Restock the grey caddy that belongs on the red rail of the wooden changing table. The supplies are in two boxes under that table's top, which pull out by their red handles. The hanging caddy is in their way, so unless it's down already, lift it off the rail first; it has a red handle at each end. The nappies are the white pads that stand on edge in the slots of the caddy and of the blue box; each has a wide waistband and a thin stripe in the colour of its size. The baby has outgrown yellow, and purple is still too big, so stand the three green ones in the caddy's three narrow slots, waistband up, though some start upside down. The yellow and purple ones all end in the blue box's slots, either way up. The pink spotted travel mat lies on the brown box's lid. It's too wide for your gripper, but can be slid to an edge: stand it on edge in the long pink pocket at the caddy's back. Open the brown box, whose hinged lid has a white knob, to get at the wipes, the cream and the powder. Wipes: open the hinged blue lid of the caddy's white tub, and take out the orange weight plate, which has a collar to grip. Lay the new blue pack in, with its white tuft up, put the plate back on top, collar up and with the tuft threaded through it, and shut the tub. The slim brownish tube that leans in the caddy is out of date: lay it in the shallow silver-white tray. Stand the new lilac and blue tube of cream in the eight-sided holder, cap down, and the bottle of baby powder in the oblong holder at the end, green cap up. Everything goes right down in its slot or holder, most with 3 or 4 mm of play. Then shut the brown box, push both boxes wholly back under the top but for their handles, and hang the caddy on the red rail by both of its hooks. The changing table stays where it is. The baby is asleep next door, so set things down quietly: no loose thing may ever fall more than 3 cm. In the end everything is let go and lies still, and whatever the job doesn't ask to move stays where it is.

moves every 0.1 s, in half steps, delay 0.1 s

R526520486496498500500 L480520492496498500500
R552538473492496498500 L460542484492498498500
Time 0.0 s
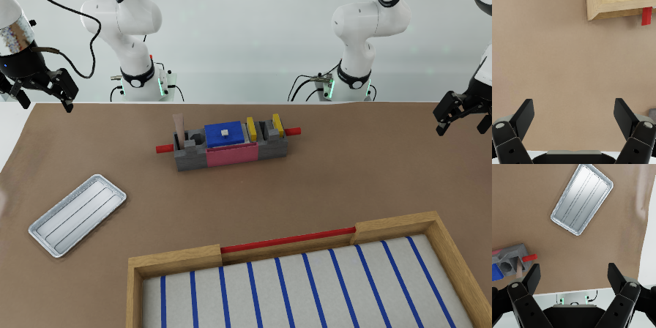C553 R397631386495600505400494507088e402572501 L614639376499600497400499494088e606576498

R591568451486492498500 L426574469484496498500
R617590439482492496500 L400600463480494498500
R635606433480492496500 L386616463478492496500
R641610432478492494500 L384624463476490494500
R639608432478492494460 L386624463476490494460
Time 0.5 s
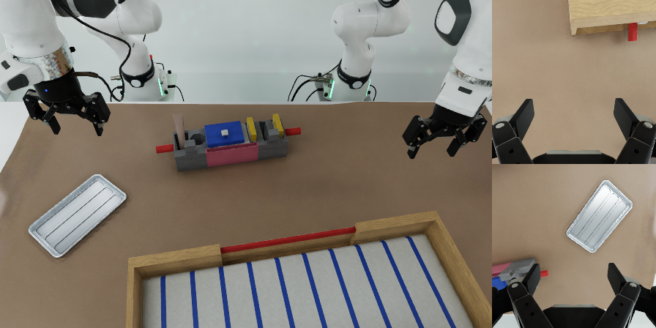C553 R417645375495600494400495500088e404573497 L597655369500599486400498492088e604576497

R635606431478492494460 L388622461474492494460
R633604431478494494460 L388620459474492494460
R631602427478494496476 L390620455474492494473
R629602425478492498491 L390618455474492496489
R631602423478492498500 L389616453476492496500
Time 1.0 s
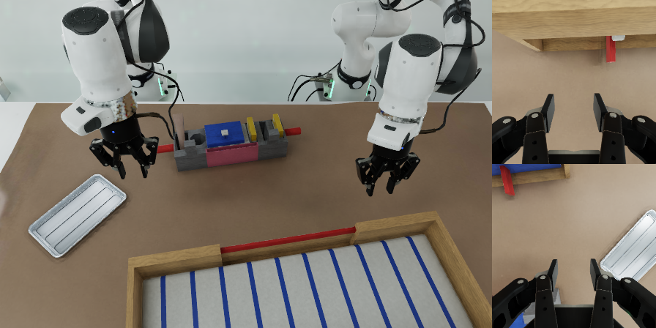C553 R441663364500598482400499494046e408576489 L578676362504596472401500487046e601578491

R631602421476492498500 L410592461480494498500
R633600417476492496500 L430568467484494498500
R635596413476492496500 L456540474488496500500
R637594411478490496500 L476520474490496498500
R615578419480492496500 L486506476492498498500
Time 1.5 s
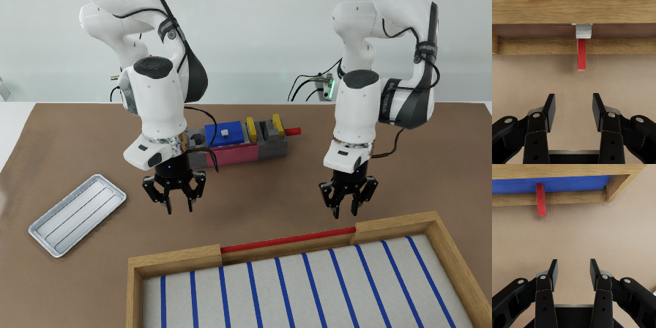C553 R466682353504595469401499487046e415584475 L563693357506593463401500484045e597583480

R595562427484496496500 L490500478492498498500
R563540441486498498500 L492498480494498500500
R543522448488500498500 L494498482
R522506462490502500500 L496498482
R512496470492502500500 L496498482
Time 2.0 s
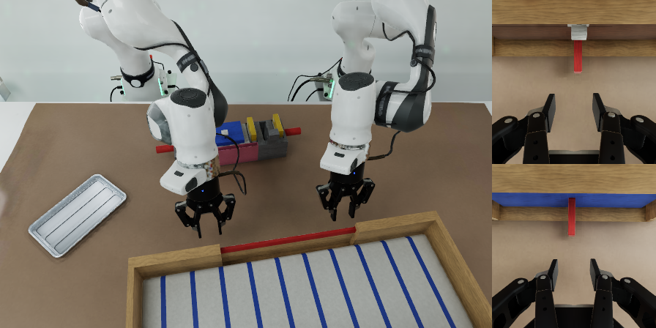C553 R481694344507592462402500482046e422593465 L562694357506592462401500484045e596584479

R506494478494502500500 L494498482
R504492480 L494500486
R504496482 L496500490
R502496484 L498500494
R504498486
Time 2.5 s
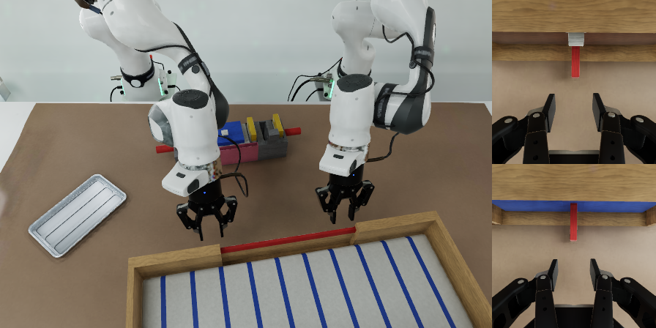C553 R481694343507592461402500482046e422594464 L561694355506592461401500483045e596584478

R504500488
R504502492
R502502496
hold
hold
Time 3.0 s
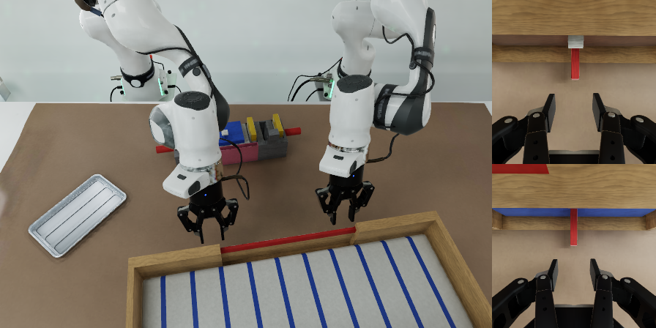C553 R482694341507591460401500483046e423595463 L561694354507592460401500483045e596585478

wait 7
R500510490 L504512492
R502522478 L506524482
R506540462 L508542468
R511554452 L506556458
R513552454 L502552456
R512550456 L500552458
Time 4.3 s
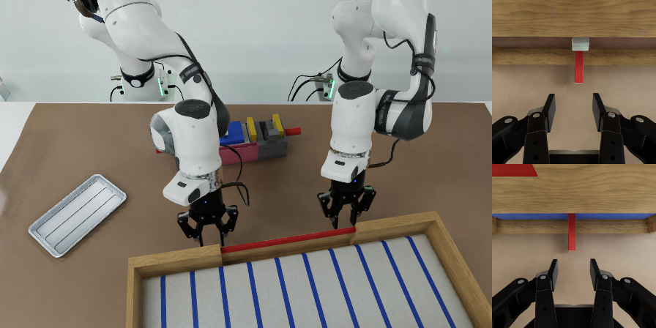C553 R482698338506591460401500484046e424598460 L563697352507592460401500483045e596586475

R512542462 L498544462500502500500
R510534468 L498538466
R508526476 L498530472
R508522480 L498524476
R506520482 L498522478
